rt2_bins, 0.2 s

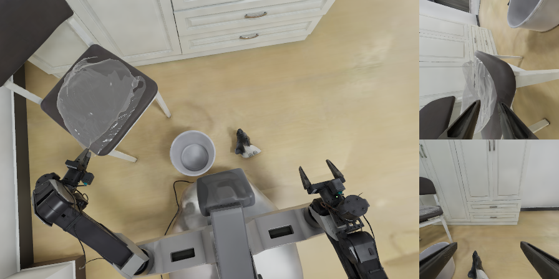R 142 -331 592, 92 1 -39, -1 -100 -4, 94. L 405 465 469, 82 -44 -37, -31 19 -93, 27. Camera 181 26 1388, 17 -4 -98, -24 -97 0

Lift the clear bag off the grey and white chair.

0 128 128 128 128 128 128 0 128 128 129 128 128 129 255
